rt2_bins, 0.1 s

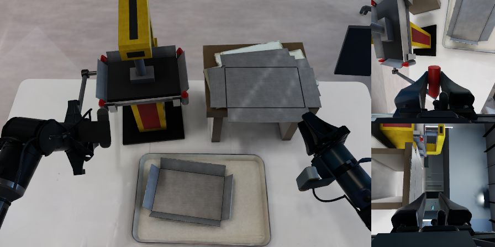R 339 -229 276, 88 48 0, 0 -1 100, 28. L 312 245 237, 43 -12 -89, -90 -12 -42, 25. Camera -3 2 878, 49 4 -87, 3 -100 -3

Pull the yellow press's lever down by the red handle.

0 128 128 128 128 128 128 184 133 128 136 128 119 128 153
